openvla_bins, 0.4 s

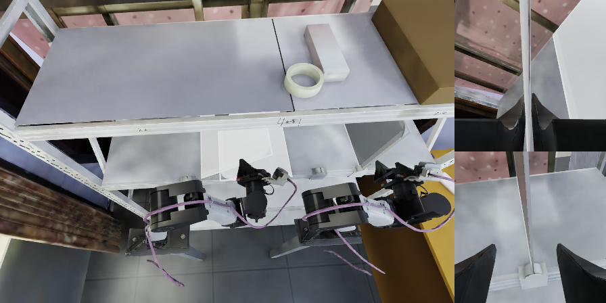R 542 42 760, 9 -88 47, 100 9 -3, 63. L 58 36 800, -1 -89 45, 55 37 75, 5. Camera 884, -2 -47 -88

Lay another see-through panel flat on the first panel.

135 120 122 129 130 120 183 155 143 145 123 96 147 0
